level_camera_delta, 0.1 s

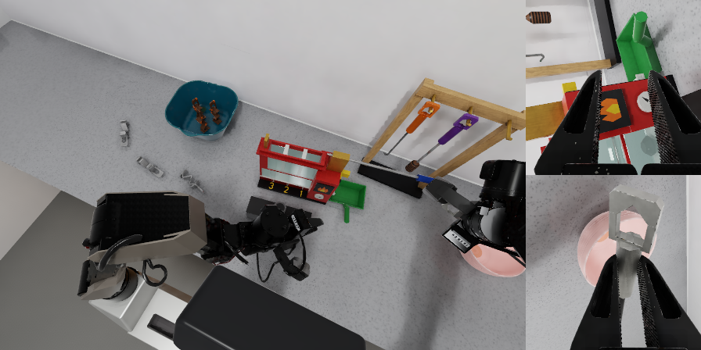R 438 519 138, 45 85 29, 63 -53 58, 16. L 128 596 143, 88 39 26, -34 91 -23, 31. Camera 727, 0 91 42, 100 0 0

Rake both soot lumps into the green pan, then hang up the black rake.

R505492502511513509484 L500499500500500499499
